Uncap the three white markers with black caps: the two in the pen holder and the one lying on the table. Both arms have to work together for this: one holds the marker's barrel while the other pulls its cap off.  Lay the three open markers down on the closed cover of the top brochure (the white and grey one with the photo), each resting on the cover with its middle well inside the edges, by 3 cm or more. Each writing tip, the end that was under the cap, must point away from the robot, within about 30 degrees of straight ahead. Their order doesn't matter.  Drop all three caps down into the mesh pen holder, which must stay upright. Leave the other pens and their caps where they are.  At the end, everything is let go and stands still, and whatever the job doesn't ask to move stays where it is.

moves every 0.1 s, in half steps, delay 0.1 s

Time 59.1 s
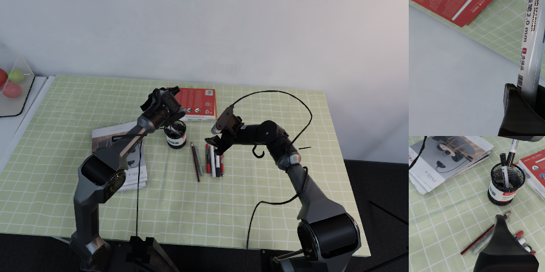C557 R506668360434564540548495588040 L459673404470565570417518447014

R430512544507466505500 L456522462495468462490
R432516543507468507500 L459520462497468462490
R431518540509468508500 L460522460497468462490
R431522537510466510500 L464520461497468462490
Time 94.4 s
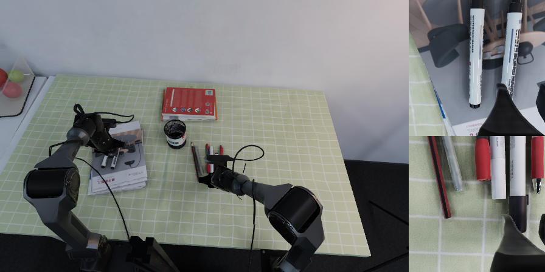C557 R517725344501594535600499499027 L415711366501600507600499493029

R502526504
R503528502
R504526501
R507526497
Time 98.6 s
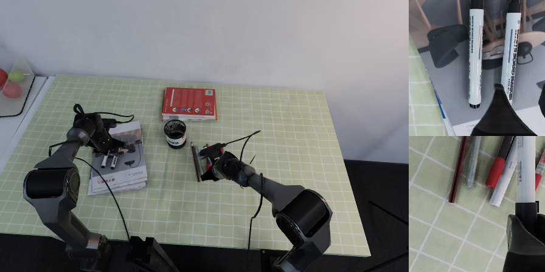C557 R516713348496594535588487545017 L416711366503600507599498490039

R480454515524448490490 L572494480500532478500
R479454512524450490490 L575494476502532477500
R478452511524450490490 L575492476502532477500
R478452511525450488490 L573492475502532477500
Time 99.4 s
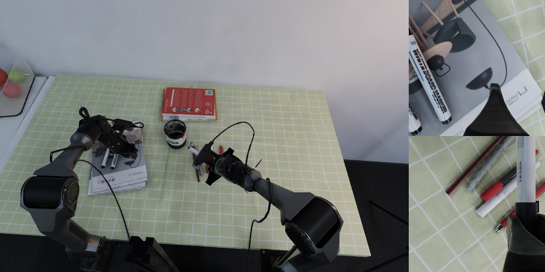C557 R513705351488587548551463578017 L438706361529595508587478456039

R477448508526452487490 L571484471506532477500
R475448507529452486490 L569482470507532476500
R477448506529452486490 L569480470507532476500
R478448504529452486490 L569480467510530475500
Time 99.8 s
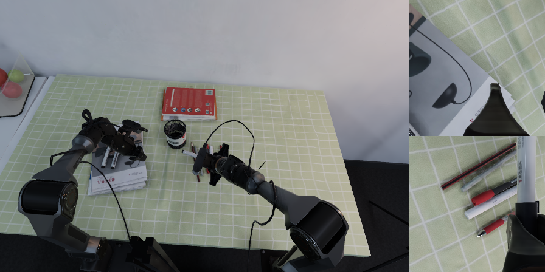C557 R511701352483582554526451583017 L448702358541591508575471441039

R478448504529454483490 L569478467510530475500
R478446504529456483490 L566476468510530475500
R476446503530456484490 L565474470513528475500
R477446501531456483490 L563472466513528475500
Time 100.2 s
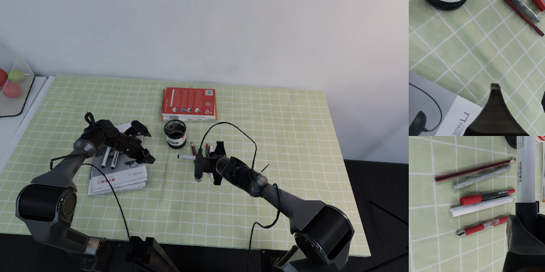C557 R510697353478578559504441580017 L457699355552585507562468429039

R476446500531454483490 L563472466513528475500
R477446498531456483490 L560470466514528476500
R477446498531456483490 L558470465514526476500
R481454499524470490490 L541480472508518481500
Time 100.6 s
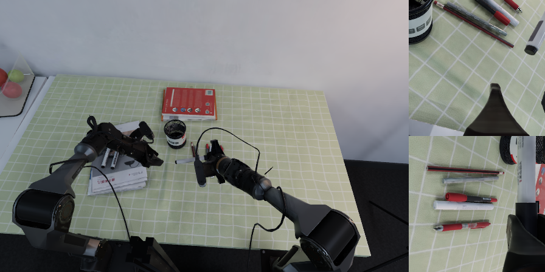C557 R508692353472572563475431568017 L467693350564576506545469416040

R482456497523474492490 L536482476507516483500
R483456496523474492490 L535482478507516483500
R483456496523474492490 L534482475507516483500
R483460496518480495490 L528486478504512488500
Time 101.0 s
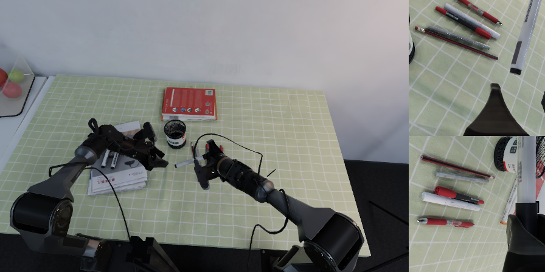C557 R507690353469569565463428559017 L471690348570571505536471412040

R485462497515484496490 L524488480502510490500
R485464497515486496490 L521490480502508490500
R485464497517484497490 L520490482502508490500
R485462497516486499490 L520490482502508490500
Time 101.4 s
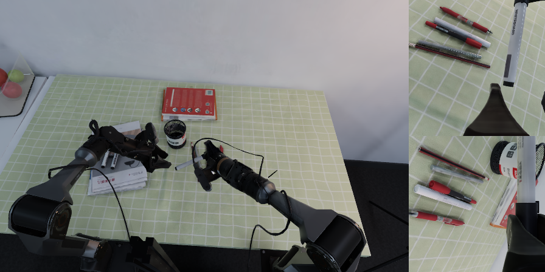C557 R506688352467567567454427551017 L474687346574567505530473409040

R485462497516486499490 L521490483502508490500
R486462495514486497490 L520492482502508490500
R488466496513488499490 L517494485501508491500
R488468496510490502490 L514496487499506494500
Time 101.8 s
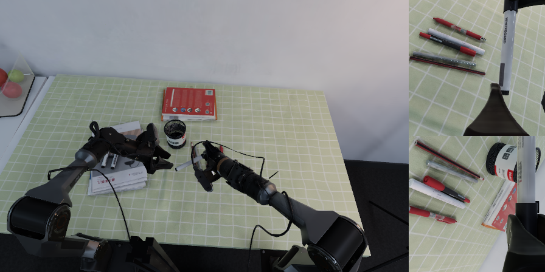C557 R506687352466565567449427545017 L476686345576565504526475407040

R488470496508494503490 L510498490498504496500
R490472498507496505490 L507500490
R491472499505498506490 L507500490
R491472499505498506490 L507500490
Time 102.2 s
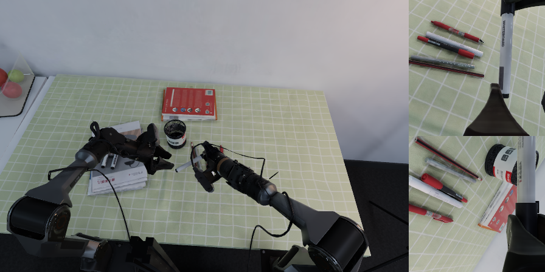C557 R505686352465565568447427542017 L477685344577564504525476406040

R491476499504498505490 L507500490
R491482499 L506500492
R494486501 L503502495
R496492502
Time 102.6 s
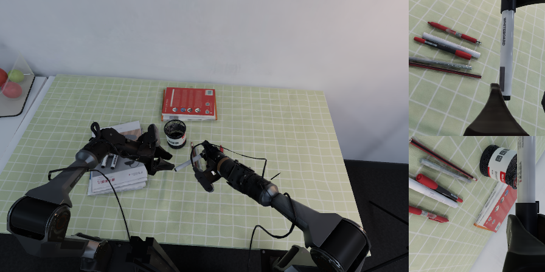C557 R504684352463563568447425540017 L478685343578563503524474406040

R499496502
hold
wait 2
L517514504
L530524506501502498500
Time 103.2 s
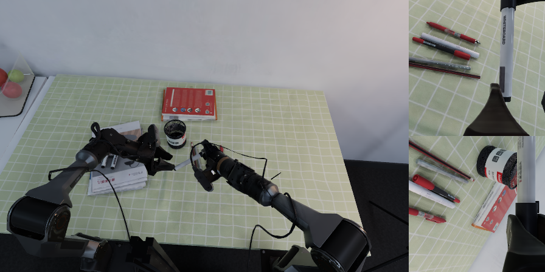C557 R504683352462562569448425540017 L478685343578563502523474406040

L535532512503502499500
L523526513
L519522515
L518520513
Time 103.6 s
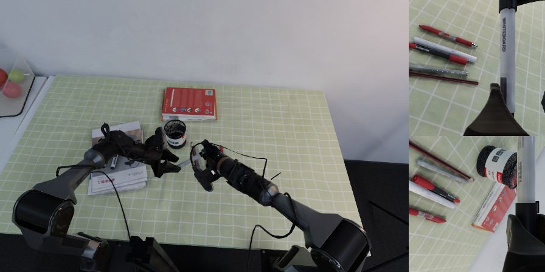C557 R504683352462562569448425540017 L483689343578562500521474406040

L519522511500498500500
L516520511
L514518512
L512518511
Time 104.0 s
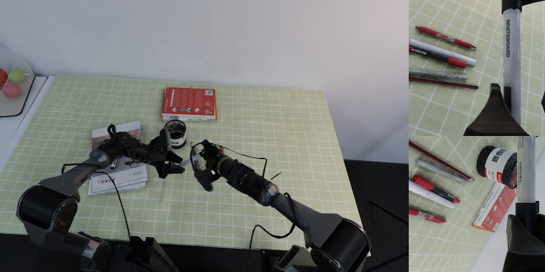C557 R504683352462562569448425540017 L486691343579562500520474406040

L508514510
L508514510
L508514510
L506512509
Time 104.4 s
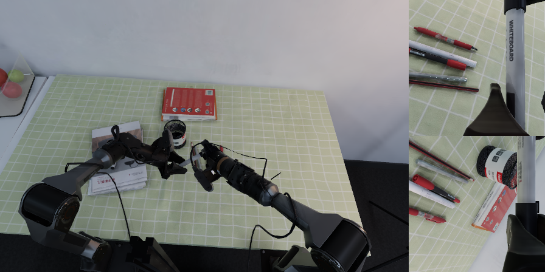C557 R504683352462562569448425540017 L488692343579561500520474405040

L502510508
L499508509502496501461
L499508509502498501461
L499506509502498501475
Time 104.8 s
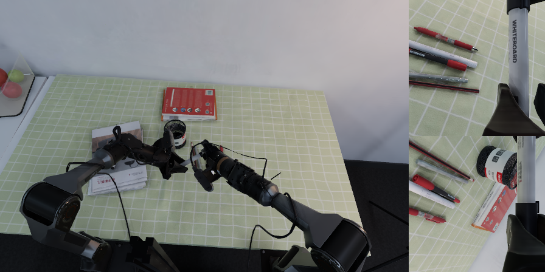C557 R504683352462562568448425540017 L488693344579562501521475406020

L502504501500500500486
L502504501500500500486
L502502501500500500486
hold
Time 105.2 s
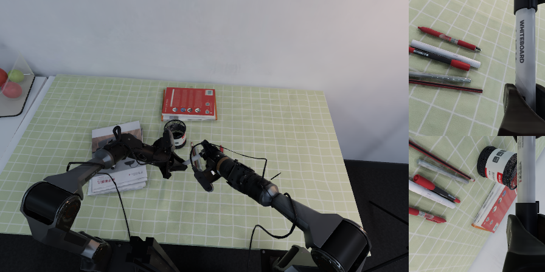C557 R504683352463563568448425540017 L488693344579562501521475406015

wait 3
R511494505 L483510496
R523488509 L468518490
R533484513 L453526487
R544478518 L439530482504504505490
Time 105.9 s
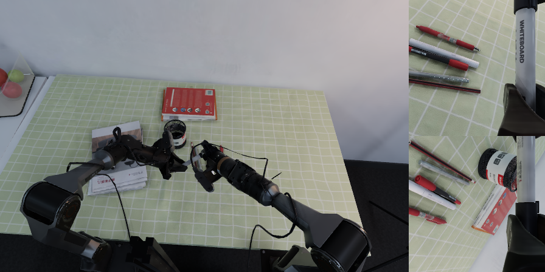C557 R504684351461563567446425539017 L488694344580560501522472406014

R558474521503508499490 L429538483505504506490
R567470522503510499490 L424544479506506509490
R545472512 L439528479
R539480507 L446516480
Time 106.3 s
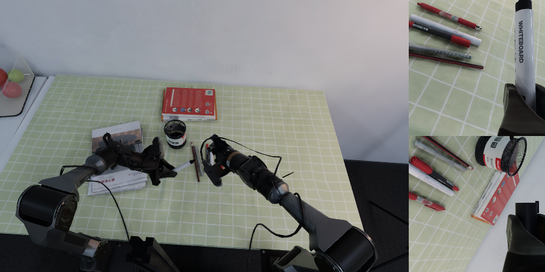C557 R511679355462561569450423540017 L478700341579562501521474406014

R510478524491504503490 L448514491495492511490
R480472540482510512490 L448512501485484521490
R459472552475514519490 L445510508478474528490
R455482554471518521490 L441510518478468531490
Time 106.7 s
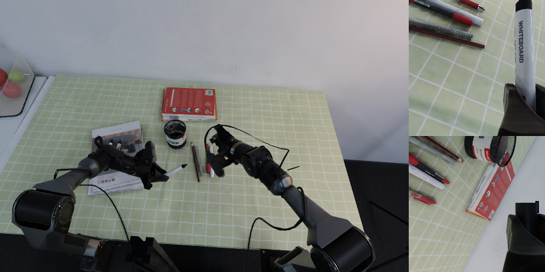C557 R512673361461562569455422544017 L471704338575567500526471408014

R454488553467520523490 L437506527483464532490
R452492552466522525490 L436506533486460534490
R449494550464522524490 L433508537490458532490
R447496548463522525490 L433512541493456531490
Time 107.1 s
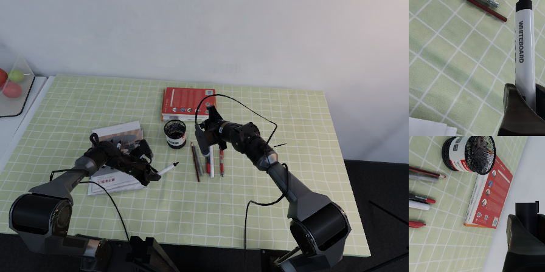C557 R502668373459566563474426562017 L461707341560580503549466420014

R446506546461522524490 L430514544497454529490
R444516542461522524490 L429516546499454529490
R448534537461520521490 L427514549501452527490
R450548531462518520490 L426510551503452527490
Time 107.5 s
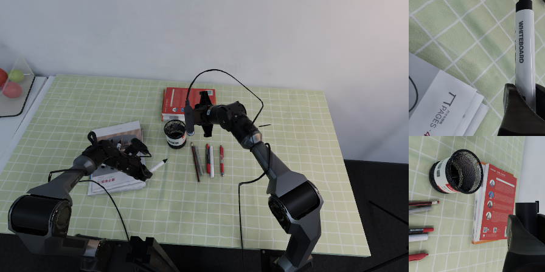C557 R494668381457570557492434575017 L453710345547588508568470433014

R450562526463516518490 L425508552507450525490
R450570524466516518490 L425506555510450524490
R452574520466516518490 L424502557511450522490
R453574519467516516490 L424500557512450521490
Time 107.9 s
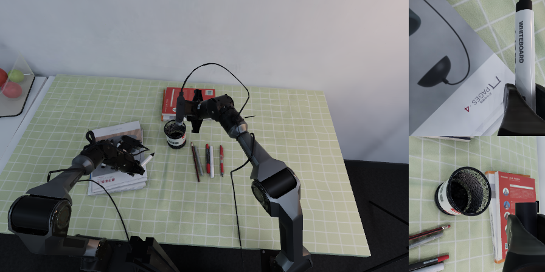C557 R486677388455575549508449586017 L443713351531593519586482452014

R455576515467516516490 L425494560516450519490
R455576513467516516490 L425490562520448516490
R458578508468516514490 L432492560523452513490
R462576503471514514490 L440496556522460510490
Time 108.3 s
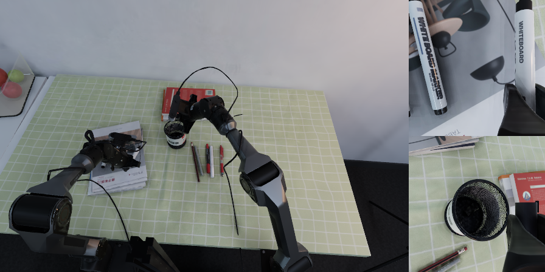C557 R478690393452578541524467591017 L431714359513594531597494478014

R472556498479508510490 L456496542517472507490
R479548495484504506490 L468504529514482505490
R485540494488502504490 L475512522509486504490
R485538494491502503490 L477516518509488504490
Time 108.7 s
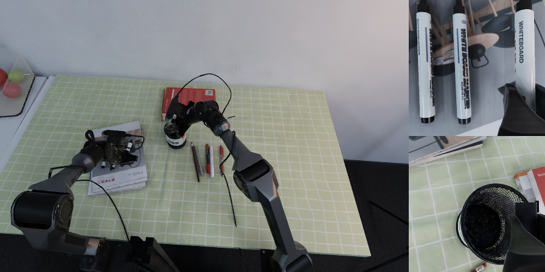C557 R475698394451579536530477593017 L427715363507593537599498488014

R487536494493502503490 L479514517508490503490
R489528495 L483506515509494501490
R493520493 L486506513509496501490
R494516491 L488508511506496502490
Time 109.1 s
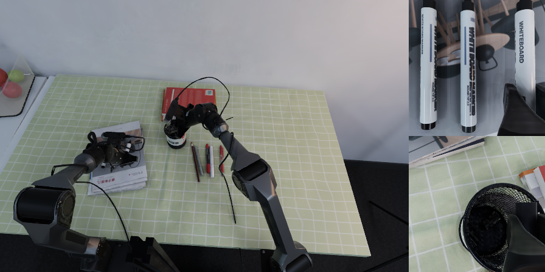C557 R474702395450579536532479592017 L426718364505592539600499491015

R497514491 L488512511506496502490
R497512491 L489512509506496502490
R497514491 L489512509506496502490
R495514489 L490508510506498502490
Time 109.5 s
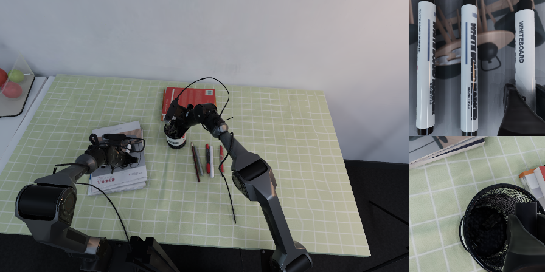C557 R474703394450579535533479592017 L426721364504592539600499492015

R497512491 L490502510506498502490
R497508493 L490496510506498502490
R499504497 L489496509
L489496509
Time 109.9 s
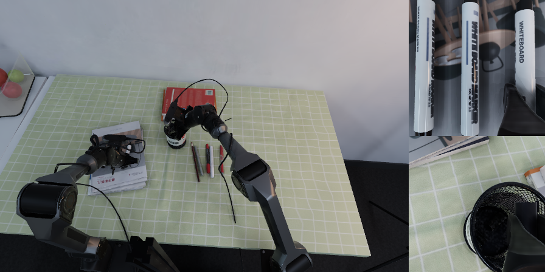C557 R473704393450580534532480593017 L426722364504592539600499492015

L489496509
L493496507
L494496505
L496498502
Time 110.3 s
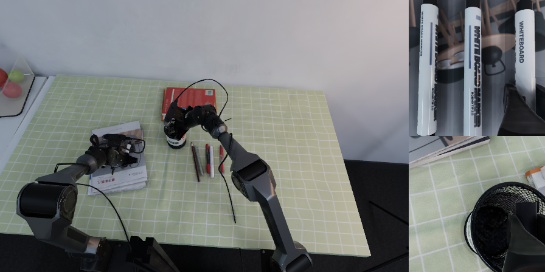C557 R473704393450580534532481593017 L425722365503591541600500492015

hold
hold
hold
hold
R500500500498500499519 L500498500500500500516
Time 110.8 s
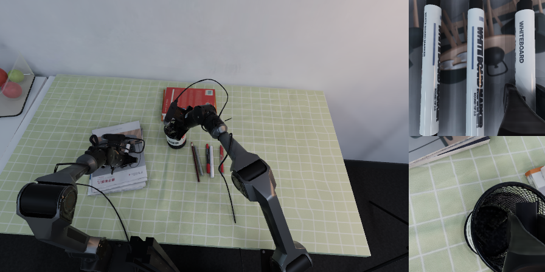C557 R473704393450580534532481593017 L425722365503591541600500493015

R500500500498500499519 L500498500500500500516
R500498500500500500515 L500498500500500500513
R502494501
R501494503
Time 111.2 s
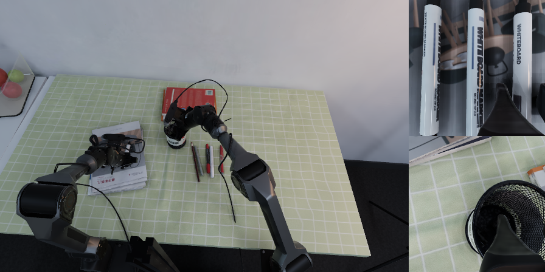C557 R473705393450580533531481593035 L425722365503591541600500493029

R499494502
R499494502
R511472495 L500480500
R521450488 L500460500
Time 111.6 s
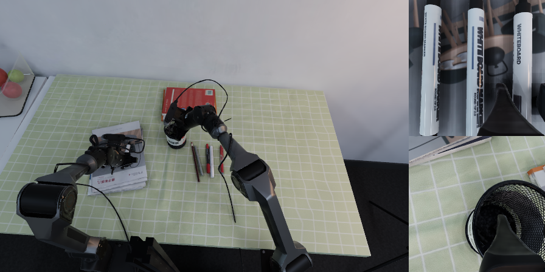C557 R473705393450580533531481593035 L425722365503591541600500493029

R528434481 L500444500
R535430478 L500436500
R539436479 L499436497
R541440480 L499438497
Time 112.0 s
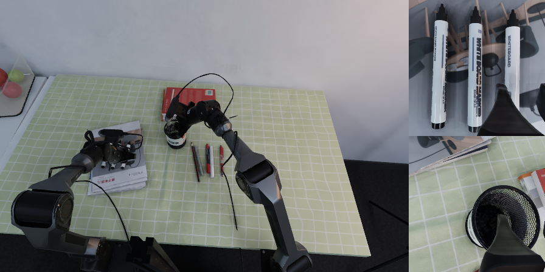C557 R476693390449579534531480593035 L425713365503591542600500493029

R530464484 L499458497
R520486492 L499478497
R512502496 L499492497
R508510498 L500496500
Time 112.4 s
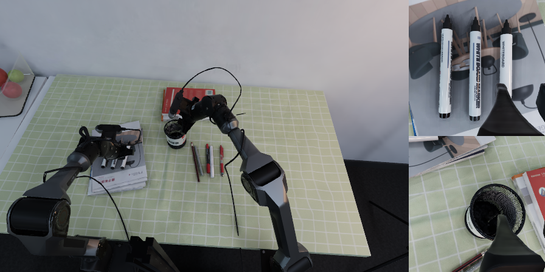C557 R479686388449579535531479593035 L425707365503591541600500493029

R508508498 L502494501
R510508500 L499496502
R507508500 L500498500
R504504501
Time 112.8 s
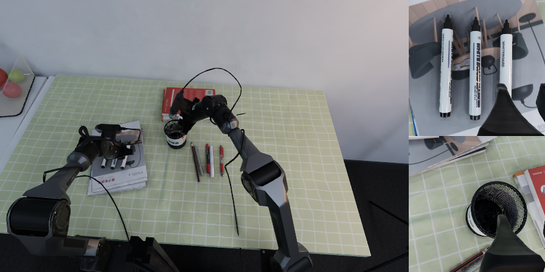C557 R480687388450580534531480593035 L424707365503591541600500493029

hold
hold
hold
hold
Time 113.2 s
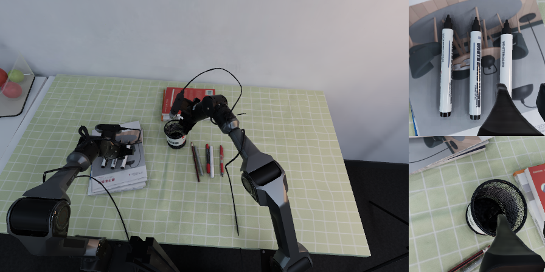C557 R480687388450580534531480593035 L424707365503591541600500493029

hold
hold
hold
hold
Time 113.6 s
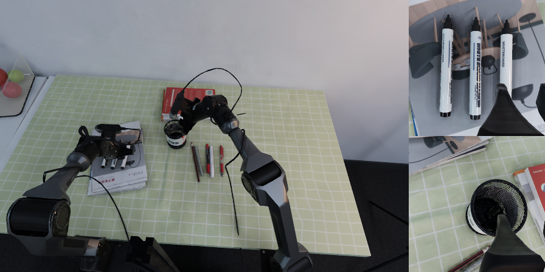C557 R480687388450580534531481593035 L424707365503591541600500493029

hold
hold
hold
hold
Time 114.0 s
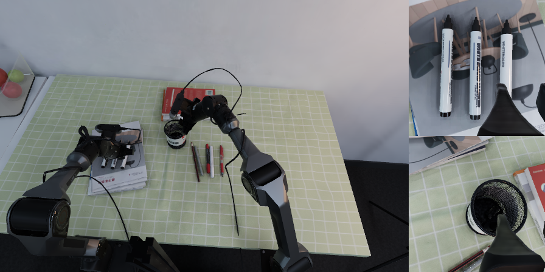C557 R480687388450580534531481593035 L424707365503591541600500493029

done
